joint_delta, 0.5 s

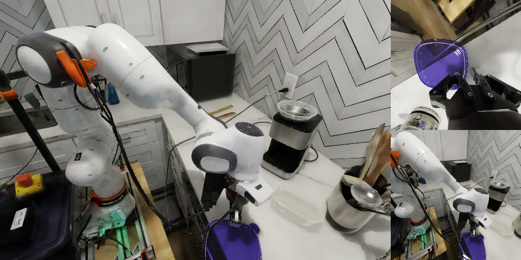R joints -20 -2 -23 -138 -11 137 3, 345 -343 15, -10 -8 -99, 61 78 -12, 33. Camera 107 -560 593, 36 73 -58, 89 -46 -2

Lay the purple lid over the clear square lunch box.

R499497499485498525513501
